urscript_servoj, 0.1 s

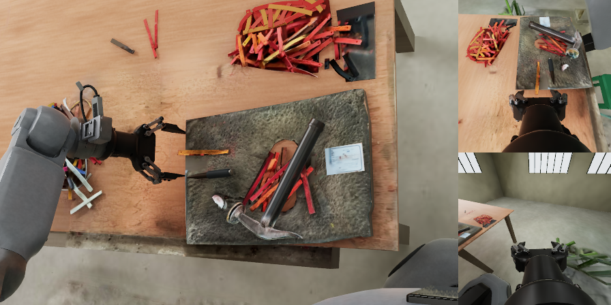R joints -131 50 110 122 50 -36 -55, 297 -458 254, 76 28 -59, 37 -93 2, 90. L joints 61 -3 -4 -71 -23 -22 70, 321 541 12, 1 -41 -91, -100 -8 2, 90. Camera 145 -39 874, 18 48 -86, 5 -88 -47
servoj([-2.2827, 0.8779, 1.9236, 2.1227, 0.8720, -0.6209, -0.9621]) # right
rq_move(0) # right
servoj([1.0563, -0.0491, -0.0688, -1.2409, -0.3955, -0.3885, 1.2205]) # left
rq_move(0) # left

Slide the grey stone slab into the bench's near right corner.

servoj([1.0159, -0.0926, -0.0878, -1.2921, -0.3606, -0.3647, 1.2444]) # left
rq_move(1) # left
